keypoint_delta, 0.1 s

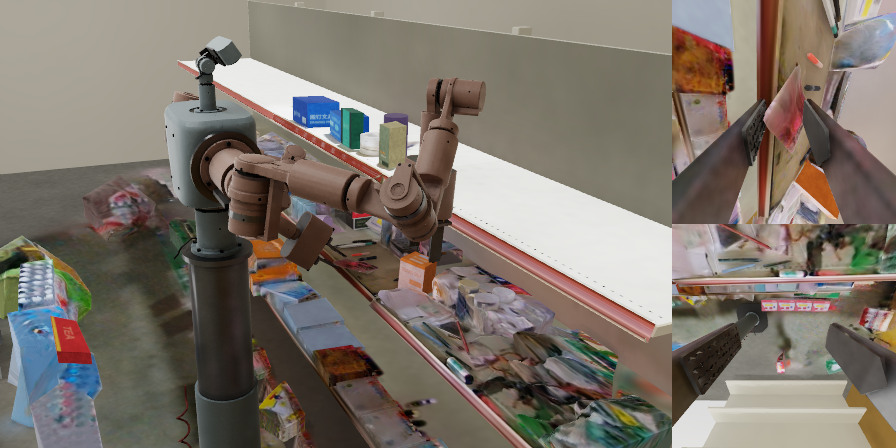R 185 540 1334, -2 100 0, 37 0 -93, 82. L 5 821 1931, 67 62 41, 53 -79 32, 34. Camera 852, 0 34 94, 100 0 0

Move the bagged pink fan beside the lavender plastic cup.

R500500500500500500500500500 L500497500496507496506492502
